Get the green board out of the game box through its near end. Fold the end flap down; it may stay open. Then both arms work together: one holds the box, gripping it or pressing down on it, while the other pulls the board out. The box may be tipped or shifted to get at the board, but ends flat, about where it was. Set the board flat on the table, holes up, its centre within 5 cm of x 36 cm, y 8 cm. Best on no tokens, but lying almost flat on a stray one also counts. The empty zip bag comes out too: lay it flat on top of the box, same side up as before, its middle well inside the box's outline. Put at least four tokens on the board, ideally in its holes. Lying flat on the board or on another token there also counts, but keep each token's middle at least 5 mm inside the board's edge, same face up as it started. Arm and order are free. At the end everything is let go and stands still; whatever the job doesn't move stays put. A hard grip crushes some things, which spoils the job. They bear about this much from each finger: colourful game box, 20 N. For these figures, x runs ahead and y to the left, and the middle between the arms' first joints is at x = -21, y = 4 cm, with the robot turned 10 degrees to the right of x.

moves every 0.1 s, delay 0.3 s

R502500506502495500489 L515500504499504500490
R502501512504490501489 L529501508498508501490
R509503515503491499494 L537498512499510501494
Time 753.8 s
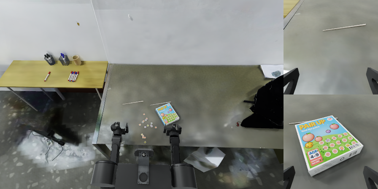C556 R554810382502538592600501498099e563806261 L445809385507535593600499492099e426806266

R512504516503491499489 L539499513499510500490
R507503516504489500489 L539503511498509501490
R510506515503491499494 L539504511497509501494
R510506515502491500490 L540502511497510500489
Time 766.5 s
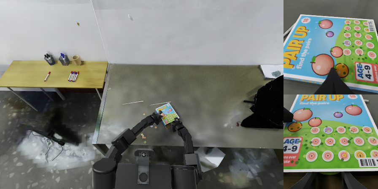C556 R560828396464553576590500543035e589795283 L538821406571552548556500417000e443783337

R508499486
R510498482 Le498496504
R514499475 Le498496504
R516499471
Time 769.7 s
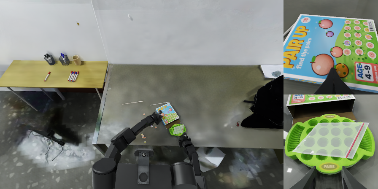C556 R574828363477553582596500527035e591792247 L538821406571552548556500417000e442780339

L500501498
L501501498
R500500500500500500515 L500501498501501500490
R500500500500500500515 L501501498
R500501500500500500511
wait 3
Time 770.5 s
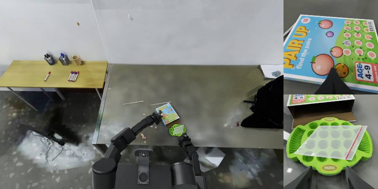C556 R574828363477552582596500527048e591792247 L538821406571552548556500417000e442780339

hold
R501490498 L501498500
R502479495 L503494502
R501474498500495498500 L504491504
R500479503499489495500 L506487506
R503485507498485492506 L508477508
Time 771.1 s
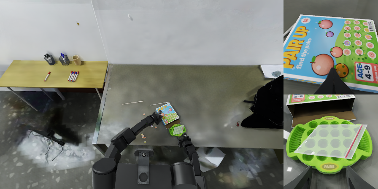C556 R574827362477554581596501527049e592792247 L538821406571552548556500417000e442780339

R503488510498483491506 L509468510
R503491511498483492507 L504457507501499498514
R506496509497484492500 L499445504502498497505
R507499508496486492505 L488448502502497496505
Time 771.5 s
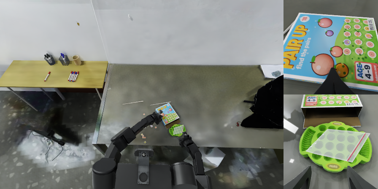C556 R572821361468558575591496541053e598787248 L538821406569556546555500417000e442779340

R507499509496488493500 L477461500501496496500
R506498508497489494500 L472473498500495497505
R507498508497490494500 L471480493498495498507
R507498507497490494500 L474479493498495498506
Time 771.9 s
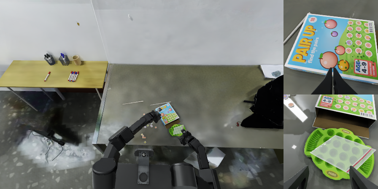C556 R571819363457564564578490561059e608781258 L532813406564562546559499419002e437779340

R507497508497490494500 L476475496500495498500
R508498508497490494507 L474475496500495498500
R508498508497490494507 L473478495499495498500
R509498508497490493500 L472479495499495498500
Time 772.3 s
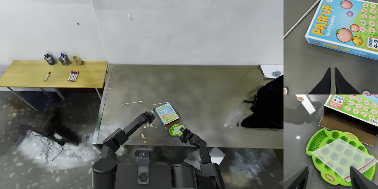C556 R570818365452569554566488574060e613777266 L517815404556569547566497425006e427781336

R509497508497490493500 L472479496499495499507
R509497508497490494500 L472478496499495499507
R509497508498491494500 L473478497500495499500
R510497508498491493506 L473479497500494499500
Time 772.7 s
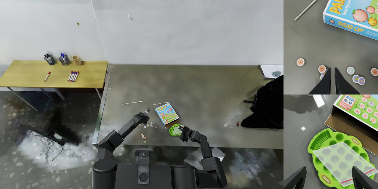C556 R570818366449574543552487584066e616773274 L503815401548575545572495431007e418782331

R510497507497490493506 L472480496499494499500e484502487
R511497509497491493500 L473481497499495499500e484501487
R512497509497491493500 L472481498500495499506
R511498508497491493500 L471481498500494500506
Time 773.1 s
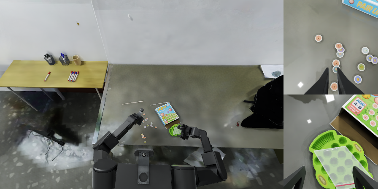C556 R569817367448578534539487591068e617770282 L490815398540580544578495437012e410781328

R510498509498491493500 L471481498500494500500
R508497508498491494507 L473482497500495499500
R506497508497491495507e503478525 L471482498500495500500
R504498508497490495505e503477527 L470483498500495500500
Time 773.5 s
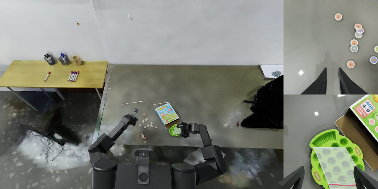C556 R570816369450584521520488597071e617766292 L474816395531586540584495446017e402781323

R508498506497490492500 L471482499500494500507
R512497507498492493500 L471483498499494501507
R508497507498491494500 L473484498500495500500
R502497508497491496506e497481524 L472484499500495500500
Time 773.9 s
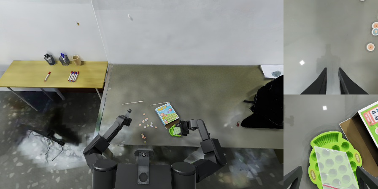C556 R568815371453588509503491600078e617761302 L459817392523590536588496453018e394778319

R498497508497490496506e496478526 L471485498499495501500
R506497506498489493500 L472484499500495501500e480482496
R506500506498493495500 L474485500501495500506e480480497
R498502504498495498500 L477486501501497502506
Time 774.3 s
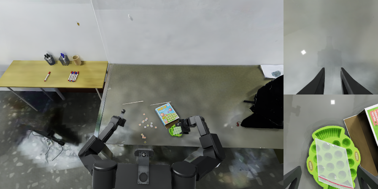C556 R570815372457590501490494599080e616757308 L447817390516594531591497460023e388776315

R500503505499496498500e499479516 L486483504502498501500
R503502504499497498500e501477514 L492484506503498500500
R509500503499498496500 L493484506503498499500
R513500503500501496500 L497485507503499499500e491484505
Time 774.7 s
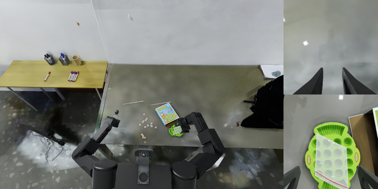C556 R570816373463593493476498597083e615751316 L432818386509596525595500468028e380769312

R512504502e503484504 L503485508504500498500e493484508
R510506502e503481506 L504484510505502500500
R514505500499501498500 L509485509505502498500
R514503501 L510486508505502498500
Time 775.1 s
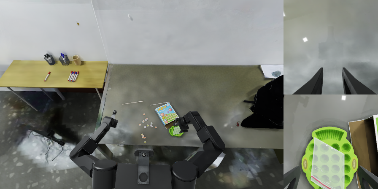C556 R568817374465593492472498596083e614747320 L427818385507597522596500472028e378766312

R514504502500503497500 L510485509505502498500e498491507
R512504502500503498500 L510485509505502498500e497489508
R510505501e502486504 L506487507504502499500
R510503501e502486504 L504493503
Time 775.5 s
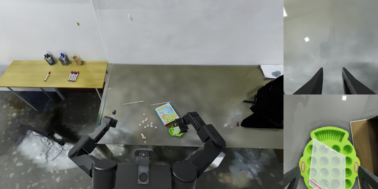C556 R568819374465593490471499596083e614744322 L427818386506597523596501472028e377764313

R515498501499501497500 L503497501
R514496504501503498500 L502498501
R512496504501503499500
R511497502
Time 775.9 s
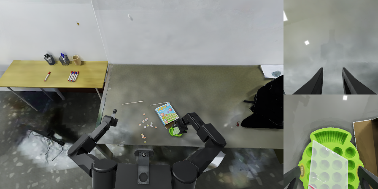C556 R568822374465593490471500596083e613742324 L429815387508596526595501470028e376762314

R511497502
R510498503
R505498502
R502499501
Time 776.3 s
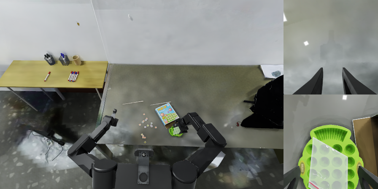C556 R568822374465593490471500596083e613741324 L429815388508596527595500470028e376762314

hold
hold
hold
hold
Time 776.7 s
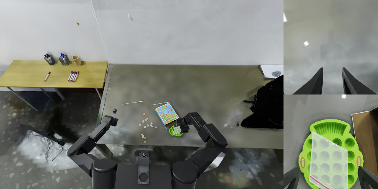C556 R571821374466594491473499596083e614740323 L429814388508596527596500470028e376761314

hold
R501504501
R503508501
R504512500501500499500
R502513499
R500512497e497498504
R500512495e496497505
R499506495
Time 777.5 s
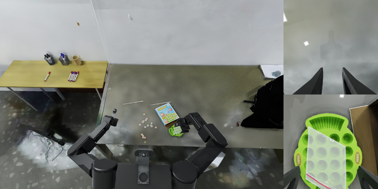C556 R572822376466594493474497597083e614740323 L429814388508596527595500470028e376761314

R497500501
R497500500500500501492
R497501499499499501492
R497501499499499501485
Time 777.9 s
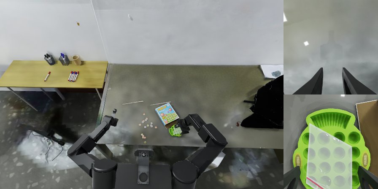C556 R573826375467594493474498596083e614740324 L429814388508596527595500470028e376761314

R499502500500500500485
R498501500500500500485
R497501499500499500485
R498501499500499500492
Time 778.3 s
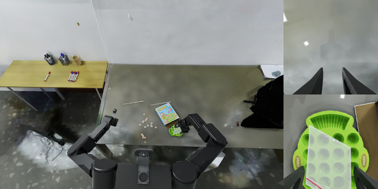C556 R573826375465593493474498596067e613739324 L429814388508596527595500470028e376761314

R498501499500500500492
R498480499500500500492
R498459500
R490454516502504502490
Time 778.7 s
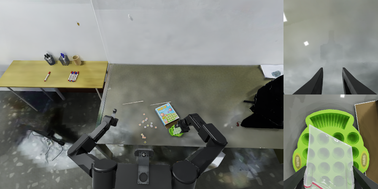C556 R573826375466594493474498596063e614739324 L429814388508596527595500470028e376761314

R484461532503510501490
R479482534501512501490
R476497535501512501490e478495525
R477500532500512501490e478494524
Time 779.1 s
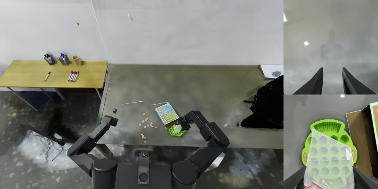C556 R571814377466594493479499598063e615736324 L429814388508596527595500470028e376761314

R484500530499510497490
R481501532499512499490
R479501530500511500490
R479500531500512500490
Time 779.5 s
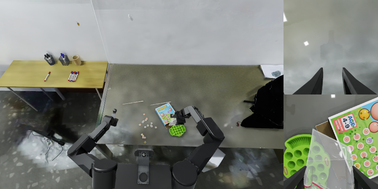C556 R563811390465594500496499600063e608735332 L429814388508596527595500470028e376761314

R480499531499513500490
R480500531500511499490
R481505527500510500490
R483511524500509500490
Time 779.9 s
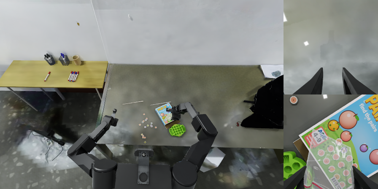C556 R556811402465594505513500599063e600736339 L429814388508596527595500470028e376761314

R491517514499506500490
R495520505
R501517500
R502517498
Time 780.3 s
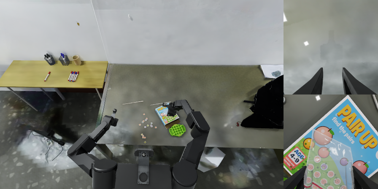C556 R550813412466594510526499597063e591737345 L429814388508596527595500470028e376761314

R498512496499499499533
R496508497499499500533
R495504497499499500524
R496504497499500500506
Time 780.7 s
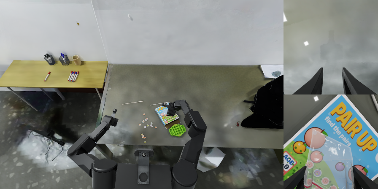C556 R551817414466593511528499596063e587738347 L429814388508596527595500470028e376761314

R496504498
R495504497
R496503498
R497492498
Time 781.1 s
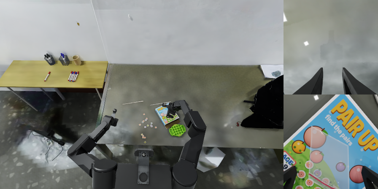C556 R551818414467594511528499596094e587739347 L429814388508596527595500470028e376761314

R499481499
R510476492501494500500
R523475485502491501500
R526479492503495499500e528491486
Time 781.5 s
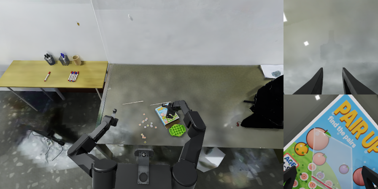C556 R550819413467594509528501596094e587739347 L429814388508596527595500470028e376761314

R527486489503493499500
R522492482502489501500
R525493478502488501500
R535495478502490500495
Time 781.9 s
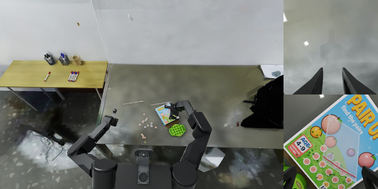C556 R555813407467594506519501598094e595736342 L429814388508596527595500470028e376761314

R534494476501490500495
R529496476501489500500
R527496475501488501500
R528496474501488501500
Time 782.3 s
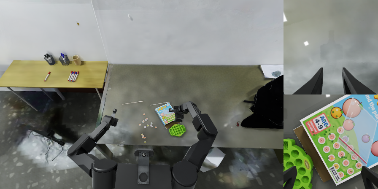C556 R565811398465594501502499600092e602734337 L429814388508596527595500470028e376761314

R529497474501489500500e521481484
R529501473501488499500e518479486
R530501477501488497500
R521498483501491499500
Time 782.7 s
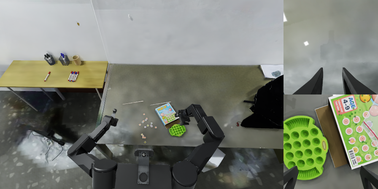C556 R574812388463593496486498599090e609732331 L429814388508596527595500470028e376761314

R513506490501495499500
R506509496
R505511498
R505513497
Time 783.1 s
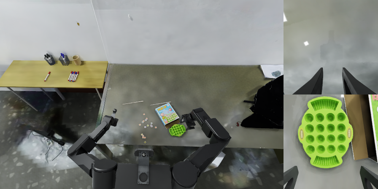C556 R583815380466593492473499596090e614727327 L429814388508596527595500470028e376761314

R506510496
R505507499
R503506501
R503507501
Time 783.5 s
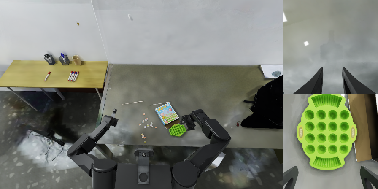C556 R583818379465593492471497596090e614728327 L429814388508596527595500470028e376761314

R502509499
R502509500
R502508500
R502505500
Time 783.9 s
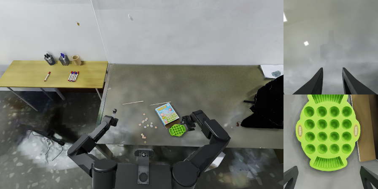C556 R584820379465593493472497596090e613730327 L429814388508596527595500470028e376761314

R502502500
R502500501
R502500501
R503500501
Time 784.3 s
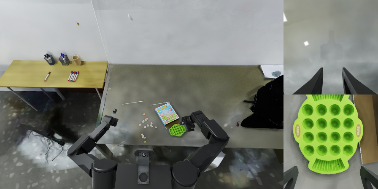C556 R584822379465593492472497596090e613731328 L429814388508596527595500470028e376761314

R502500501
hold
hold
hold
R500504499
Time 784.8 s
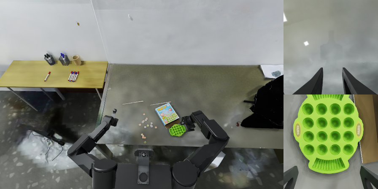C556 R584822379466594492472498596090e613731328 L429814388508596527595500470028e376761314

R499509498
R499512496
R498513495
R499511498
R500511499
R500511499
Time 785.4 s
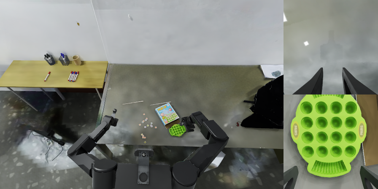C556 R584825379465594493472497596090e612732328 L429814388508596527595500470028e376761314

R500511498
R501507498
R500503498
hold
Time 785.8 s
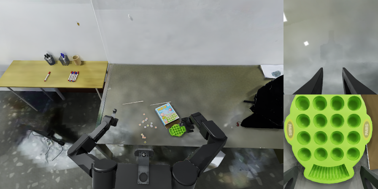C556 R584829379466594493472497596090e611734329 L429814388508596527595500470028e376761314

hold
R499501499499500500460
R499501499499500500460
R500501500500500500460
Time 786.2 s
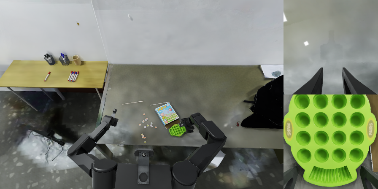C556 R584830379466594493472497596090e611735329 L429814388508596527595500470028e376761314

R500500500500499500460
R500500499499500500460
R500500499500500499460
R499479500
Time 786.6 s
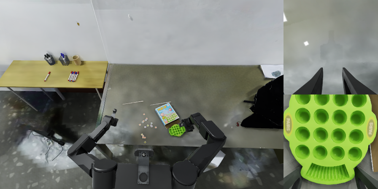C556 R584830379466594492472498596073e610735329 L429814388508596527595500470028e376761314

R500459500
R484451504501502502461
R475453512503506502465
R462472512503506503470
